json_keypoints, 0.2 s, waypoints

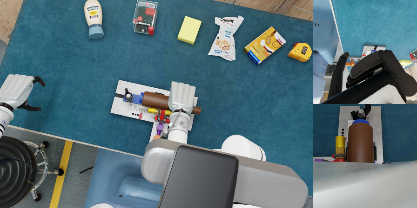R 417 -5 106, 1 50 -86, 100 -2 0, 0, tips -28 96 126, -33 109 128, -30 80 72, -46 83 67, -64 89 60. L 322 417 190, 6 -57 -82, 99 11 0, 71, tips 36 59 138, 39 144 136, 32 81 71, 49 85 65, 65 90 57. Camera 194 1 1125, 19 4 -98, 20 -98 0
{"right": {"points": [415.4, -65.4, 210.0, 407.0, -4.7, 106.3, 427.0, -5.2, 106.4], "thumb": [-27.9, 95.6, 126.4], "index": [-33.1, 109.3, 127.9], "middle": [-29.5, 80.0, 72.2], "ring": [-46.4, 83.4, 66.5], "little": [-63.7, 88.9, 60.0]}, "left": {"points": [314.6, 485.7, 288.0, 367.4, 422.5, 189.6, 277.2, 412.3, 189.6], "thumb": [35.6, 59.3, 138.4], "index": [38.8, 143.6, 135.7], "middle": [32.0, 80.5, 71.3], "ring": [49.2, 85.4, 65.3], "little": [65.4, 90.0, 57.3]}}

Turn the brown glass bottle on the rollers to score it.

{"right": {"points": [434.2, -66.3, 202.4, 426.1, -5.5, 98.7, 446.1, -6.0, 98.8], "thumb": [-28.0, 95.1, 126.8], "index": [-33.0, 108.6, 127.5]}, "left": {"points": [314.3, 485.6, 287.8, 369.6, 422.8, 189.4, 274.6, 412.0, 189.4], "thumb": [35.5, 59.6, 138.4], "index": [38.8, 143.3, 135.7], "ring": [49.1, 85.4, 65.2]}}
